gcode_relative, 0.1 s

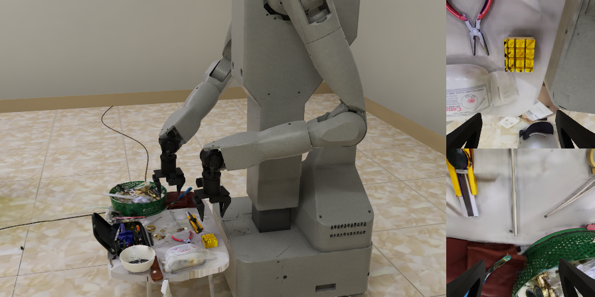R 370 -128 90, 1 -3 -100, 99 12 1, 69. L 259 159 126, 0 0 -100, -99 -16 0, 69. Base. Camera 554 1694 937, -20 -92 -34, -98 21 0

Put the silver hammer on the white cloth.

T1 G91 G1 X0.2 Y-9.6 Z10.3 A0.5 B0.4 C-0.9 S69.9
T2 G91 G1 X0.0 Y0.0 Z0.0 A0.0 B0.0 C0.0 S70.1
